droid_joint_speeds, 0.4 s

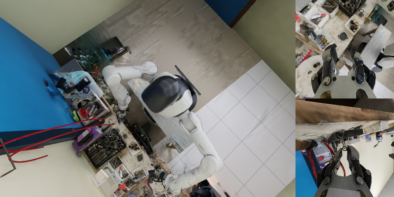R joints 41 -72 -79 -123 -127 -4 46, 438 -97 78, 67 52 -53, -48 85 23, 14. L joints -70 -27 94 -92 1 -48 1, 435 365 170, 38 -64 -67, -78 -61 14, 40. Camera 242 68 1453, -10 -13 -99, -79 61 0

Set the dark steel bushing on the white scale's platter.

[0.11, -0.26, 0.10, 0.17, -0.29, 0.12, -0.20, 1.00, 0.52, 0.06, -0.57, 0.05, 0.43, -0.16, 0.46, 0.68]
